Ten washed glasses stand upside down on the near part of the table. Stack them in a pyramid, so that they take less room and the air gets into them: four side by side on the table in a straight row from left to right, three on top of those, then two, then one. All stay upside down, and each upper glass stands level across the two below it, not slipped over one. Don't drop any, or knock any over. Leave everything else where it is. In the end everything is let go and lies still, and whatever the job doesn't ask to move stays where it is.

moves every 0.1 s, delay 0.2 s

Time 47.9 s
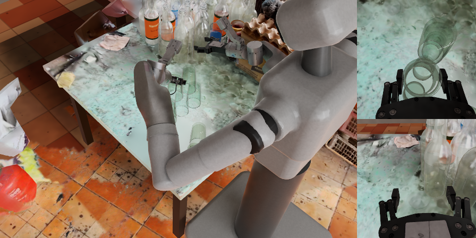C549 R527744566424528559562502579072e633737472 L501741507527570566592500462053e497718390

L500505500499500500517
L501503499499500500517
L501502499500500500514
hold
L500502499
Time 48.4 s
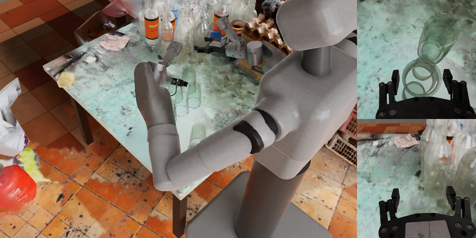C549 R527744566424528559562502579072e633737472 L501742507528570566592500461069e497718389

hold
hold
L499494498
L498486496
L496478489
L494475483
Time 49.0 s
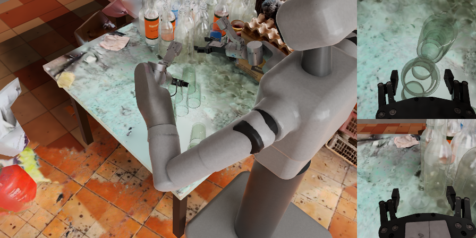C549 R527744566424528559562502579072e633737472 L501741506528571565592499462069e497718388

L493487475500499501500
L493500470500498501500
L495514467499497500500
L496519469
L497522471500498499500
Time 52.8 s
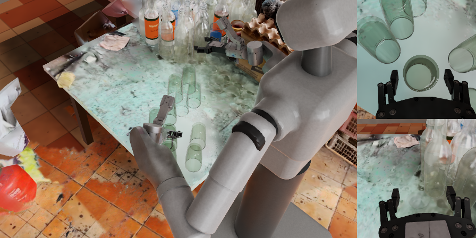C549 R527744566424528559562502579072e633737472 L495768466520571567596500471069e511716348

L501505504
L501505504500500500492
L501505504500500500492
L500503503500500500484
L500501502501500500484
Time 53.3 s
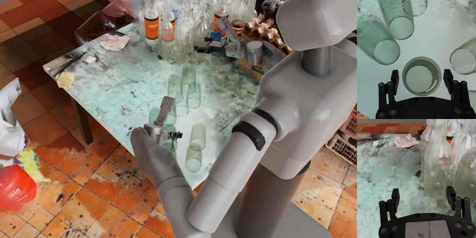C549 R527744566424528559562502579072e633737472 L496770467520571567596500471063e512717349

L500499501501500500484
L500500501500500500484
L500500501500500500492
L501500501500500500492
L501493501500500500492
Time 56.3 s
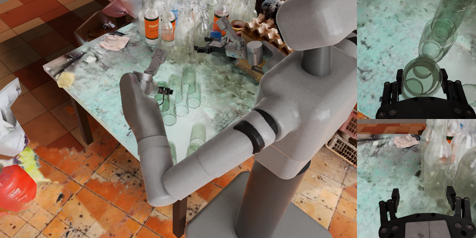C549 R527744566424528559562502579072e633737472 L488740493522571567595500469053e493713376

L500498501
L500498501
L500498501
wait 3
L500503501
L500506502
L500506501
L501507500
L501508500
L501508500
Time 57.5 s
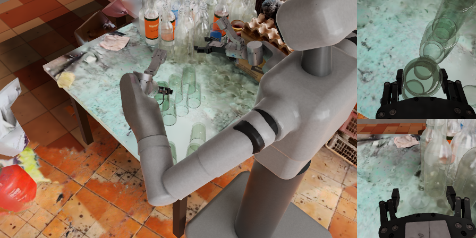C549 R527744566424528559562502579072e633737472 L488741494522571567595501469053e494714376

L500507500
L500504499500500499517
L500503499500500499517
L500502499500500500514
L500503499
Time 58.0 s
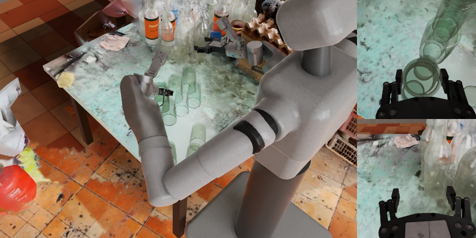C549 R527744566424528559562502579072e633737472 L488742494522571567595500469067e494714376

L500503499
L500503499
L500502499
hold
hold
hold
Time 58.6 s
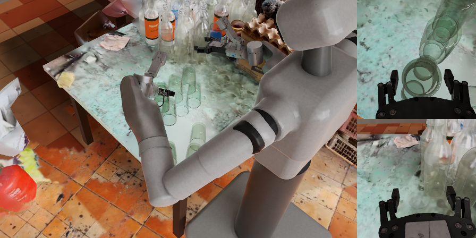C549 R527744566424528559562502579072e633737472 L488743494522571567595500469069e494714375

L499494498
L499487496
L499476490
L499469485
L502477477501502500500
L506487471
L512502470500502500500
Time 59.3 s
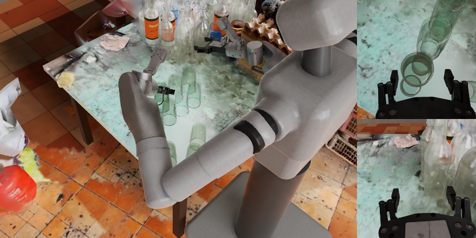C549 R527744566424528559562502579072e633737472 L489734488523570567595500468069e493712371

L518509473500503500500
L522515478499503500500
L524518481499503500500e510497476
L526520485500504500500e510498479
L525522486499504500500
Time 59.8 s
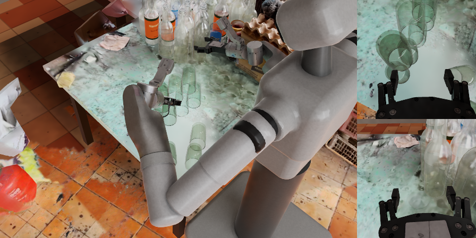C549 R527744566424528559562502579072e633737472 L498739475526571566593500463069e498711358

L526522487499503499500
L526522488500503500500
L526522488500503500500
L526521489500503499500
L517513493
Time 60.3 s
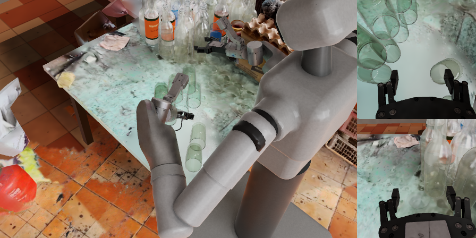C549 R527744566424528559562502579072e633737472 L509749470529571565591501459069e503711351

L515511493499502500500
L514510494
L516511494
L510507496
L509505497500502499500
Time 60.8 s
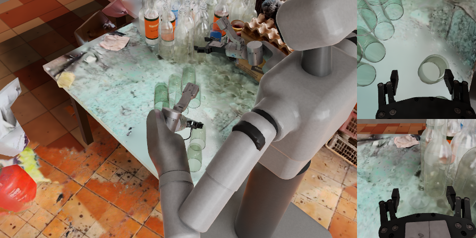C549 R527744566424528559562502579072e633737472 L516756467530571563590500457069e506711347

L508505498
L508506497
L506506497
L506503498
L506502498
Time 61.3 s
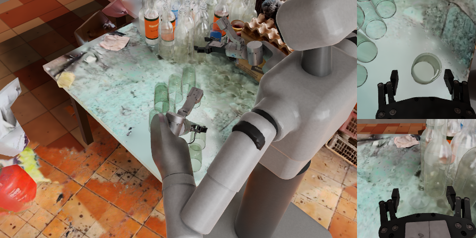C549 R527744566424528559562502579072e633737472 L519759465531571563590500455069e508711345

L507503498
L506503498
L505501500
L502499501
L502499501
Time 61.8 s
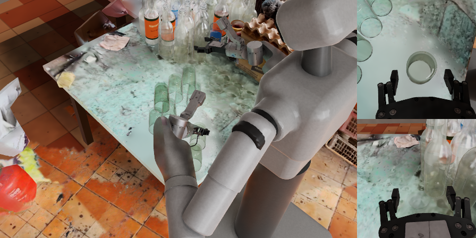C549 R527744566424528559562502579072e633737472 L521760464532571563590500455069e509712345

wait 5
L501506503
L503512506
L503515507
L503514506
L501512505
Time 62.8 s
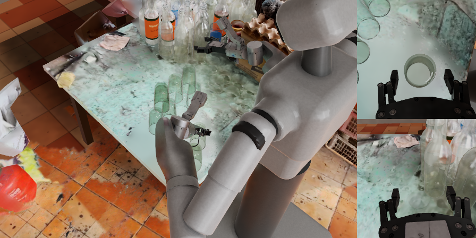C549 R527744566424528559562502579072e633737472 L523764466532571563589500455069e510713346

L500507503
L500506502
L500506503
L501508503
L500506503
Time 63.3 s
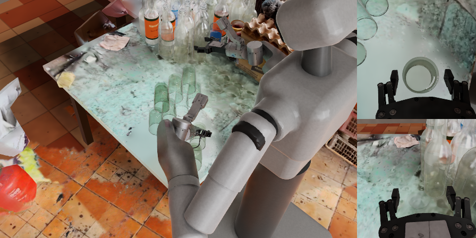C549 R527744566424528559562502579072e633737472 L524768468532571563589500455069e511715348

L500506502500500500492
L499505502500500500492
L499504501500500500484
L499502501500500500484
L499501501500500500484
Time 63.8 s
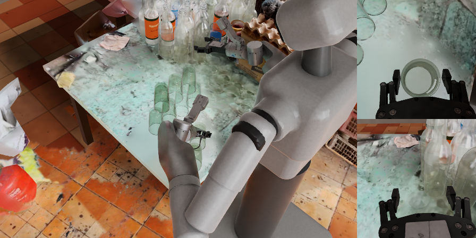C549 R527744566424528559562502579072e633737472 L524770469532571563589500455056e511717349

L499501500500500500484
L499501500500500500492
L499501500500500500492
L499494500500500500492
L499486501
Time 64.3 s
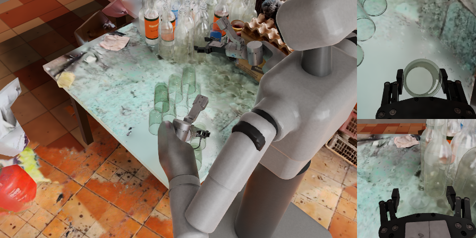C549 R527744566424528559562502579072e633737472 L524770469532571563589500455053e511717350

L498472509
L497461517
L496452526
L497449530502499501490
L498447531
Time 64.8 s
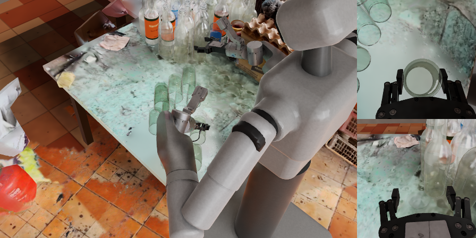C549 R527744566424528559562502579072e633737472 L523758473532572562590498455053e507717355

L500447531
L498447530
L498447530502500500490
L496448529
L497447529502499501490
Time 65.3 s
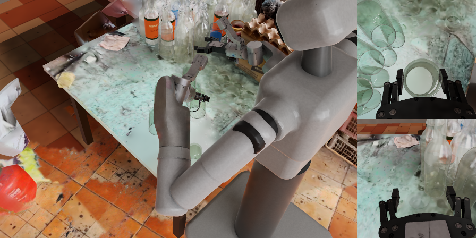C549 R527744566424528559562502579072e633737472 L522734487531572562590498457053e496714373

L488451528501498503490e450431526
L485449530500498503490e460434530
L479459531501498504490e474448529
L479472528501499504490
L490489516
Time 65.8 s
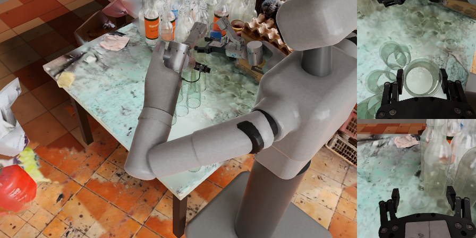C549 R527744566424528559562502579072e633737472 L519713501530571564591499458053e481695387

L490495514
L488500513e494480503
L487500514e494478502
L489499508
L492499506
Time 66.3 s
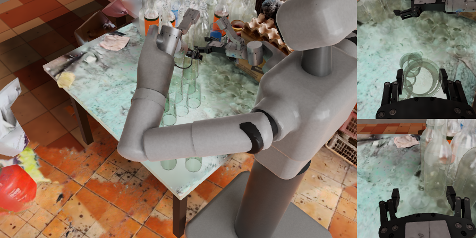C549 R527744566424528559562502579072e633737472 L513711509529571564591500458053e477685393

L494500506
L493500507e497486500
L495500506e497484500
L493499504
L494499504
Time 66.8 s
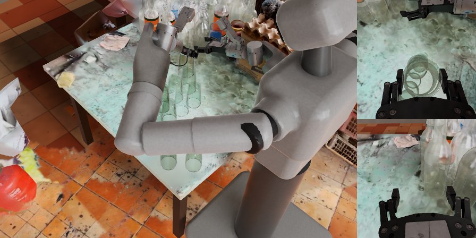C549 R527744566424528559562502579072e633737472 L511712511530571564591500458053e476680394

L495499505
L496499505
L498499503e498491499
L500498502e498491498
L498498500
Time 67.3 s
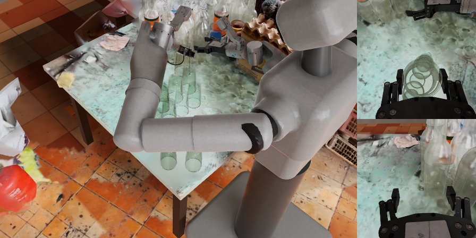C549 R527744566424528559562502579072e633737472 L509712513530571564591499458053e476678395

L498498500
L499498500
L500498501
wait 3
L500502500
L499505499
L499505499
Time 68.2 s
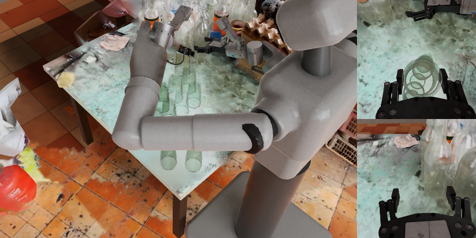C549 R527744566424528559562502579072e633737472 L508712513529571564591500458053e476676394

L500507498
L501508499
L501509499e499495497
L501507499e499493497
L499503499500499500518
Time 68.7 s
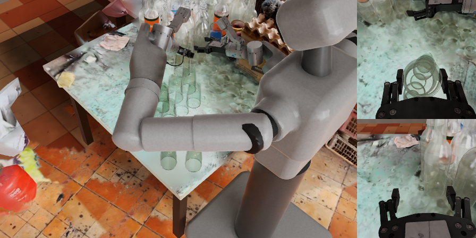C549 R527744566424528559562502579072e633737472 L508715513530571564591500458053e476676394

L500501499500499500518
L502502499500500500514
L502503498
L501503498
L501503499
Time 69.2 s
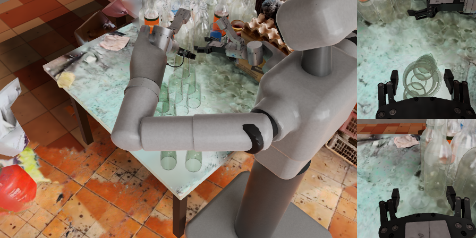C549 R527744566424528559562502579072e633737472 L508715513529570565591500459069e475675393

L501502499
hold
hold
hold
hold
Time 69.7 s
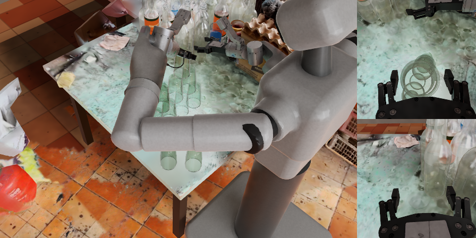C549 R527744566424528559562502579072e633737472 L508715513529571565591500459069e475675392

L499493498
L498485497
L496477489
L494475481
L492488473
L492501469e500493465
L493513468500498500500e502496464
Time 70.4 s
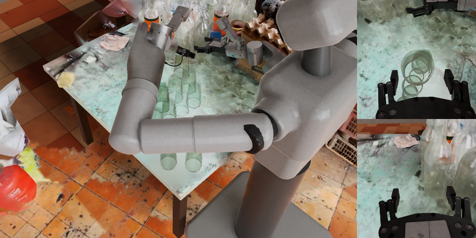C549 R527744566424528559562502579072e633737472 L505708504529571565591500459069e475672384

L494518469
L496521471
L496524472499498499500
L496525473
L496526474500498500500
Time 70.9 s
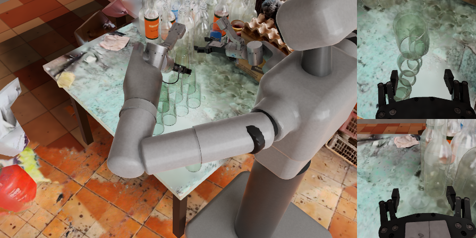C549 R527744566424528559562502579072e633737472 L503717491527571565592500461069e477672369

L496526473
L497527473499498499500
L496526473
L496525472499498500500
L496524471499497500500
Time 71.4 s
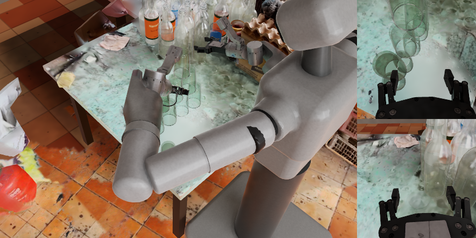C549 R527744566424528559562502579072e633737472 L500729478525570566593500464069e481672356

L496524472
L495524472500498499500
L495524471
L496525470499498499500
L496524471
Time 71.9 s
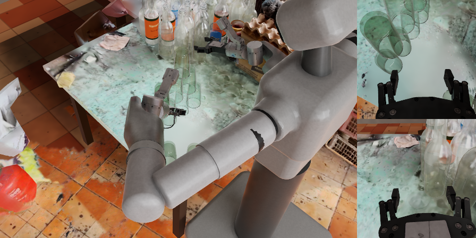C549 R527744566424528559562502579072e633737472 L497741465523570567594501467069e487671345

L496524471499498500500
L495523471
L497515481
L496514484499498499500
L496513485
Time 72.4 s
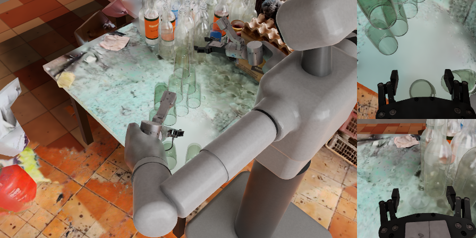C549 R527744566424528559562502579072e633737472 L496751452522571567595500469069e493667338

L495515483
L497509490
L498507491
L498507492
L497508491
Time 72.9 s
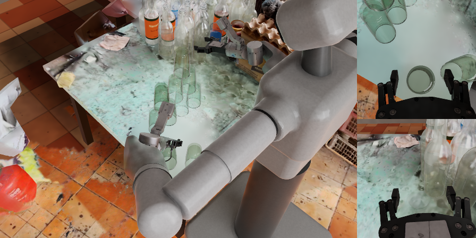C549 R527744566424528559562502579072e633737472 L495756446521570568595500470069e494666336

L497507492500499500500
L498505494
L498505494
L497505494
L497506493
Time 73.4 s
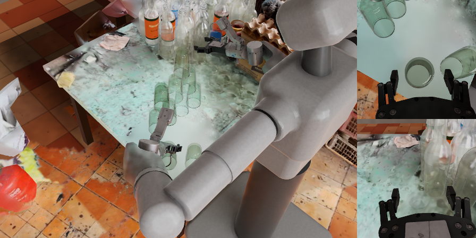C549 R527744566424528559562502579072e633737472 L494758443521570568596500471069e495666335

L498504496
L499502498
hold
hold
L500506504
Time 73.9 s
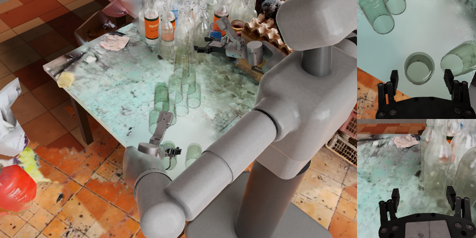C549 R527744566424528559562502579072e633737472 L494760442521571568596500471069e495666335

L500513507
L502516509
L502515507
L503512506
L502507503
L501506503
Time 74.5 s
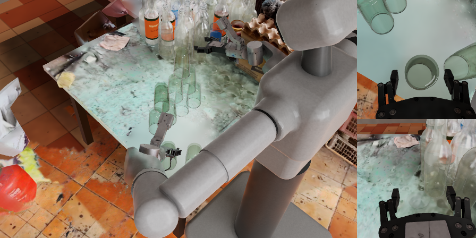C549 R527744566424528559562502579072e633737472 L494766445521571568596500471069e492669339

L500506503
L501507504
L501506503
L501506503500500500492
L501506503500500500492
